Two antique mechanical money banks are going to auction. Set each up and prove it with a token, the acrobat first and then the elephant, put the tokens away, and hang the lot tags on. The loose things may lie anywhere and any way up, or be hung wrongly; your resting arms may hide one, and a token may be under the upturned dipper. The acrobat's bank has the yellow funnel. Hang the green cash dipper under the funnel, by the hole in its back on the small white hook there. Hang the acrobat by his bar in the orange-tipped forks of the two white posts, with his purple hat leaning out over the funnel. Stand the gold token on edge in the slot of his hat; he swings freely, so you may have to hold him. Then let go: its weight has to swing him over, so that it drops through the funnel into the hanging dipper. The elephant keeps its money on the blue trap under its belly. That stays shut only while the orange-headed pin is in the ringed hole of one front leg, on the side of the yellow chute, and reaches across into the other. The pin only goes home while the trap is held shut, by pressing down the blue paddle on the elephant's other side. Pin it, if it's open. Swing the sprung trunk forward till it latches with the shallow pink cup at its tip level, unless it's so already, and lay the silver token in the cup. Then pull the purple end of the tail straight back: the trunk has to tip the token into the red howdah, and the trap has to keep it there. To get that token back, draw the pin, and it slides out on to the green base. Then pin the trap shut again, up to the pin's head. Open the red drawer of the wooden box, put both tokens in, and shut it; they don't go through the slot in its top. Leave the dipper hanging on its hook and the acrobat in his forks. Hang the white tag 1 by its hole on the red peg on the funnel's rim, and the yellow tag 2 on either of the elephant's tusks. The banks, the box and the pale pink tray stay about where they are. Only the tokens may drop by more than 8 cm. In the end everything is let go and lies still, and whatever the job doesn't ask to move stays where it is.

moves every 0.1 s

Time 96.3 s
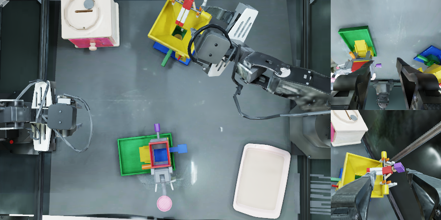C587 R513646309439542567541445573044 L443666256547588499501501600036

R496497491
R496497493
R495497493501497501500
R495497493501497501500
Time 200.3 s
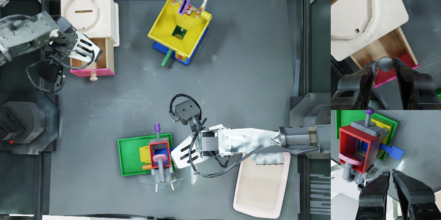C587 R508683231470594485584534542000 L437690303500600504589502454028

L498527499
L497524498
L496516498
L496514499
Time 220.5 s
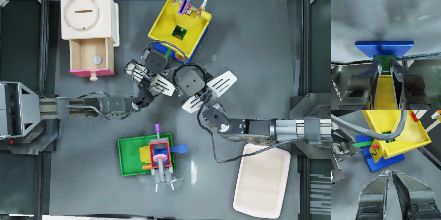C587 R515684291473557577575462554000 L494705303540560570413500550011

L503496500
L502496500
L502496500
L502496500
L502497500
L502497500
L502497500
L502497500
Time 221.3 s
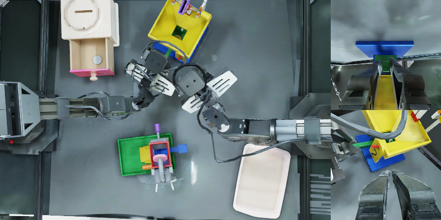C587 R515684291473557577575462554000 L495705303540560569413501550011

L502497500
L502497500
L501498501
L501498500
hold
hold
L501498500
L501498500
L501498500
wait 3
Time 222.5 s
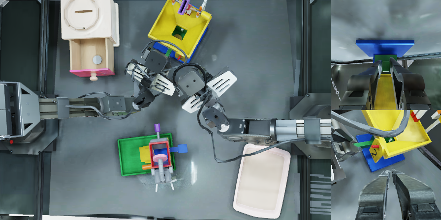C587 R515684291473557577575462554000 L495704303540559570413501549011

hold
R505507505505497498500 L497500494
R508514509511492495500 L494500488
R510520511515489494500 L487502475
R511521512516488493500 L481505466
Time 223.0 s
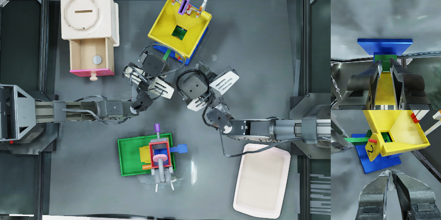C587 R518688293469549582568451555000 L493703299540558571413502548011

R511520511515488493500 L473504465500501505490
R510519511514489493500 L468502467501502509490
R509516509511492494500 L470503474501502510490
R510516509512492494500 L465501485501503515490
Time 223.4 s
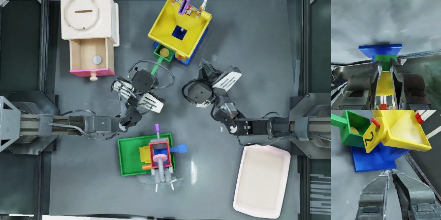C587 R521695297462538584557438554000 L484702290536560571413494549011

R511519511514490493500 L460499493501503519490
R509514508511493495500 L469501496500502515490
R509514509511493495500 L470498497501501515490
R510516509513491494500 L466494496503502519490
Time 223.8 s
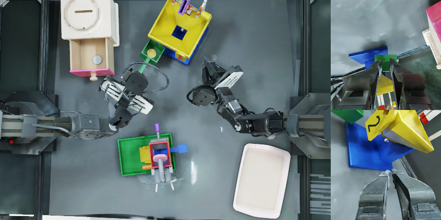C587 R524700300455529585547427550000 L473699290526564572417476551011

R509513507509493495500 L463486493503502522490
R506506504505497498500 L464481489503503523490
R503502501 L468478484502503522490
R503502500 L471476482502502522490
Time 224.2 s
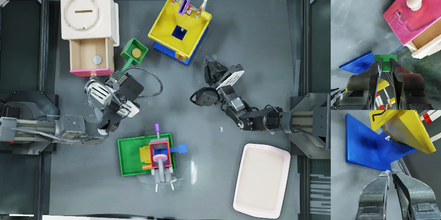C587 R525702302452525584543423547000 L461690288510566574428453551011

R504502500 L482484485501502515490
R504502500 L486482483501502514490
R504501500 L485479481500502516490
R504501500 L488480482500502514490
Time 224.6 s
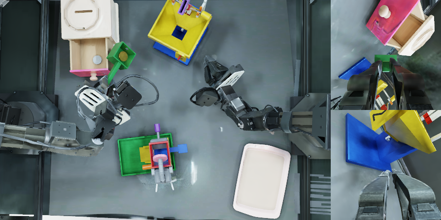C587 R525702302452524584543423547000 L455682283498566575440439552011

R504501500 L488478482501502514490
R504501500 L486475482502503515490
R504501500 L488478483502503514490
R503501500 L484478484502503515490
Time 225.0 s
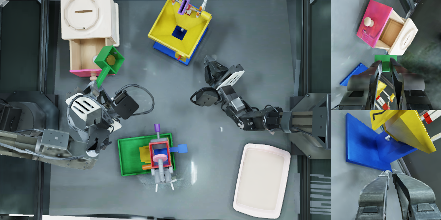C587 R525702302452524584543423547000 L449673278488564576452429552011

R503501500 L479477486502503517490
R503501500 L482481489501502513490
R503501500 L477491498501502511490
R503501500 L471500507502502511490
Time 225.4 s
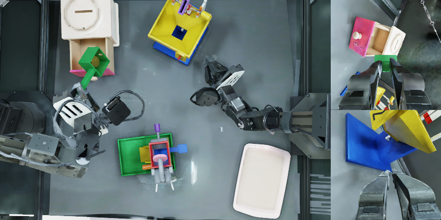C587 R525702302452524584543423547000 L442666276480561577464423552011

R503500500 L467504510502502511490
R503501500 L468513515502502510490
R503501500 L470519520502501507490
R503501500 L471523524502501506490
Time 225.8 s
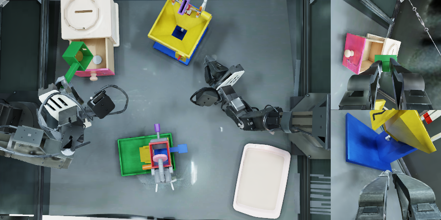C587 R525702302452524584543423547000 L430669281476558578473419552011

R503500500 L481518518502501505490
R503500500 L487517514503501511490
R503501500 L490517513504501518490
R503501500 L496516510505501523490
